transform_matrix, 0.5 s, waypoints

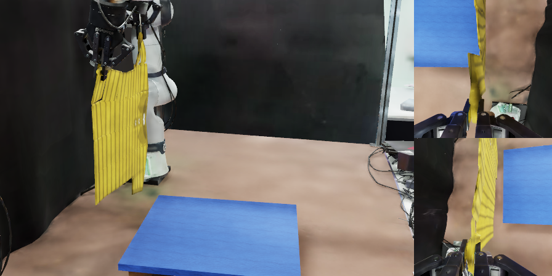R 186 -225 584, -27 15 -95, 96 10 -26, 13. L 150 106 637, 0 8 -100, -100 -9 -1, 12. Camera 668 -1144 765, -24 92 -31, 97 25 0
right matrix: -0.055 0.961 -0.270 0.186 0.984 0.097 0.147 -0.225 0.167 -0.258 -0.951 0.584; gripper: 0.013
left matrix: 0.090 -0.996 0.003 0.150 -0.993 -0.090 0.076 0.106 -0.076 -0.010 -0.997 0.637; gripper: 0.012

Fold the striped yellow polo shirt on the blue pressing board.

right matrix: -0.049 0.962 -0.270 0.184 0.984 0.092 0.149 -0.227 0.169 -0.258 -0.951 0.583; gripper: 0.000
left gripper: 0.000
